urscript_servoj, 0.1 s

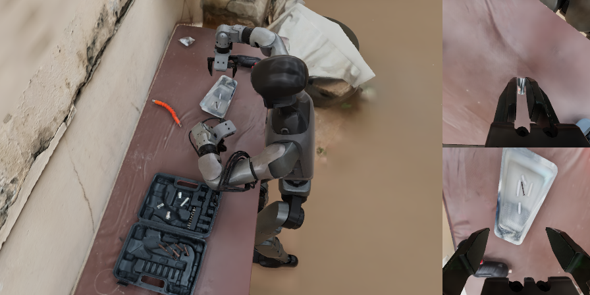R joints -72 -83 73 45 23 -32 82, 256 -341 124, -2 17 -99, 100 5 -1, 81. L joints -78 29 -75 5 -10 14 -75, 193 -38 53, -39 -29 -87, -61 79 1, 12. Camera 73 674 1119, 10 -55 -83, -98 -19 1
servoj([-1.2595, -1.4495, 1.2791, 0.7916, 0.3942, -0.5535, 1.4391]) # right
rq_move(2) # right
servoj([-1.3692, 0.5130, -1.3118, 0.0937, -0.1794, 0.2434, -1.3078]) # left
rq_move(219) # left

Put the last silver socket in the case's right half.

rq_move(1) # right
servoj([-1.3729, 0.5164, -1.2987, 0.0920, -0.1930, 0.2378, -1.3139]) # left
rq_move(255) # left
